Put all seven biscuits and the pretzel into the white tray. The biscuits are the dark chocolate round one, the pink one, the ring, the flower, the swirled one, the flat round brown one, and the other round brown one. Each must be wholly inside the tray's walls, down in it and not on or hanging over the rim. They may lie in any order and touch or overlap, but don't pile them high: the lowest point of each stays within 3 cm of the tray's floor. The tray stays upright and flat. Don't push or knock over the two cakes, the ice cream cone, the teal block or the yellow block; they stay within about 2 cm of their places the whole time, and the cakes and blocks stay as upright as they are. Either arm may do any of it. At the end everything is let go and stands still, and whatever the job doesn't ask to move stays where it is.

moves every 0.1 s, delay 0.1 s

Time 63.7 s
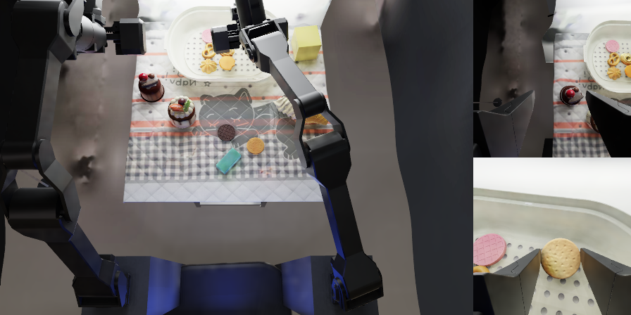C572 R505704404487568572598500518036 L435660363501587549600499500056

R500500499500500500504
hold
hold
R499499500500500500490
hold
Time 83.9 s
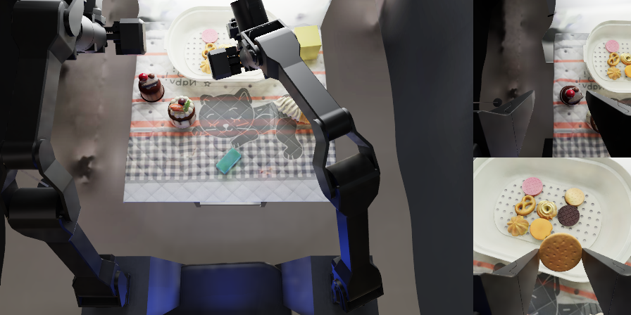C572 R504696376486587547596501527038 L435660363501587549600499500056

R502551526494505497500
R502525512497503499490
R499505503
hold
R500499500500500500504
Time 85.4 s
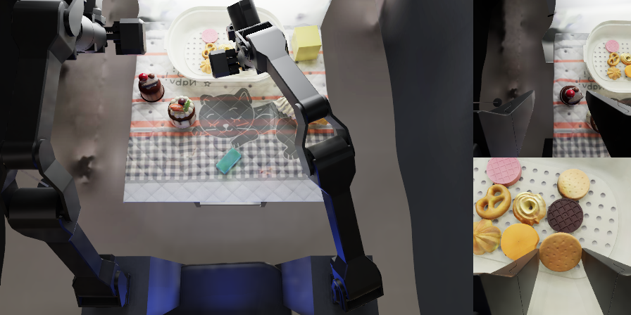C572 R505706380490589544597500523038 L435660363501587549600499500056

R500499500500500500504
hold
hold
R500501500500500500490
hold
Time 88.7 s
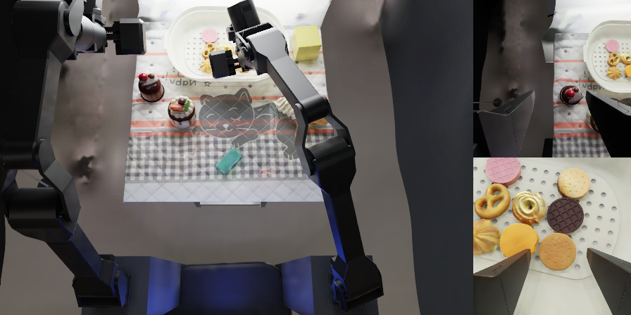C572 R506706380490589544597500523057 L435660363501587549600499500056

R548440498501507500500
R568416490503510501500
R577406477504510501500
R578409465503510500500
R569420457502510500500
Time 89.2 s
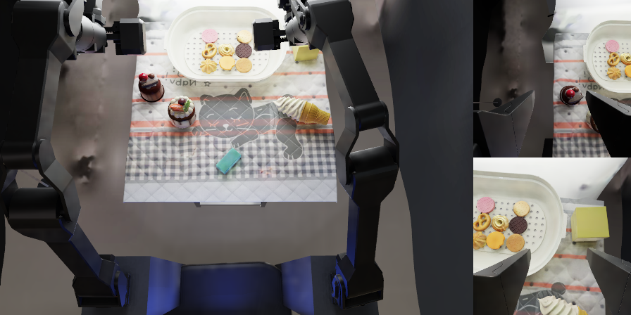C572 R541663372497587549600500506057 L435660363501587549600499500056

R552438458502508500500
R531464470501504500500
R512486488
R501498498
hold
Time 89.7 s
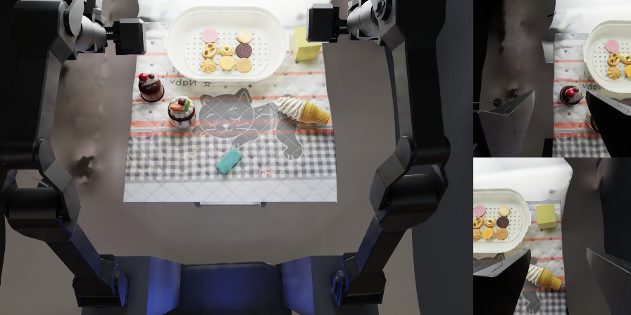C572 R552649362499586550600500501057 L435660363501587549600499500056

hold
hold
hold
hold
hold
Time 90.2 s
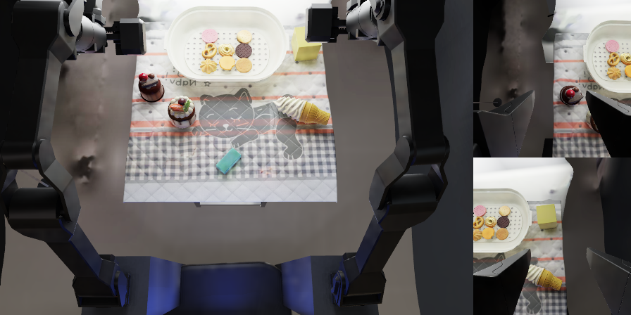C572 R552649362499586551600500501057 L435660363501587549600499500056

hold
hold
hold
hold
hold
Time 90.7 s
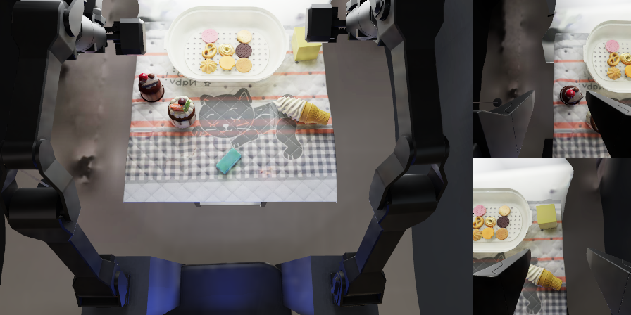C572 R552649362499586550600500501057 L435660363501587549600499500056

hold
hold
hold
hold
hold
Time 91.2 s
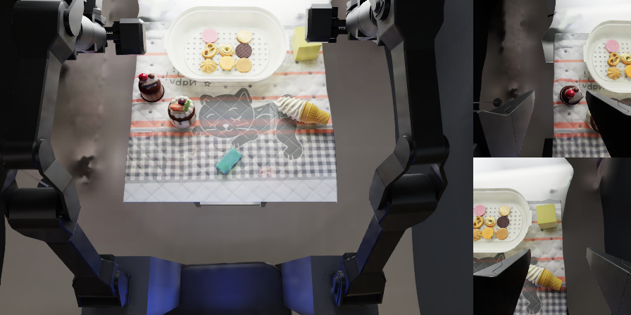C572 R552649362499586550600500501057 L435660363501587549600499500056

done
